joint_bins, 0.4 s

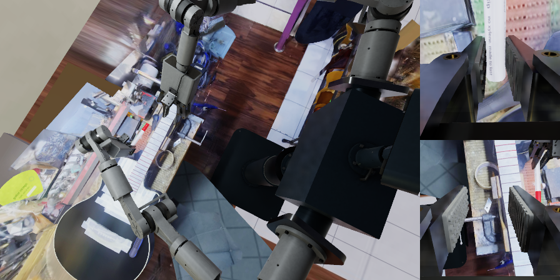R joints -18 83 60 -86 70 94 -9, 468 59 303, 6 50 -87, 99 -12 0, 34. L joints 18 93 -64 -34 -48 88 64, 640 211 28, -1 -16 -99, -99 13 -1, 15. Torso joints 206. Base. Camera 269 180 1014, 8 -15 -99, -89 -45 0

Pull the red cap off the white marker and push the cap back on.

128 128 128 128 128 128 128 113 128 129 128 131 128 126 130 0 128 128 128 128
